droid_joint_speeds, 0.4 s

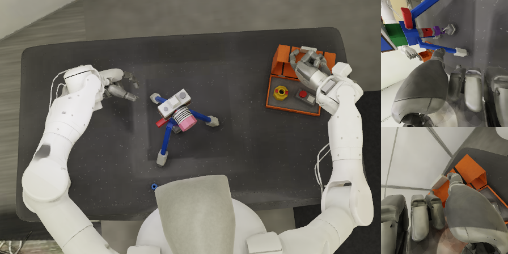R joints 39 -46 71 65 132 -46 18, 629 -420 162, 91 -30 -29, -31 -95 -1, 62, tips -55 -62 199, -52 -133 198, -23 -77 97, -4 -81 91, 15 -88 82. L joints 95 -36 -22 56 -37 38 -9, 549 160 146, -41 -58 -70, 81 11 -57, 59, tips -50 65 200, -50 135 199, -21 75 100, -1 76 94, 18 83 84. Camera 75 26 1538, 24 -2 -97, -10 -100 0

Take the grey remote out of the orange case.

[-0.26, -0.14, 0.10, 0.35, 0.17, 0.14, 0.09, 0.32, 0.000, 0.000, 0.000, 0.000, 0.000, 0.000, 0.000, 0.000, 0.000, 0.000, 0.000, 0.000, 0.000, 0.000, 0.000, 0.00, 0.00, 0.00, 0.00, 0.00, 0.00, 0.00, 0.41, 0.000, 0.000, 0.000, 0.000, 0.000, 0.000, 0.000, 0.000, 0.000, 0.000, 0.000, 0.000, 0.000, 0.000, 0.000]
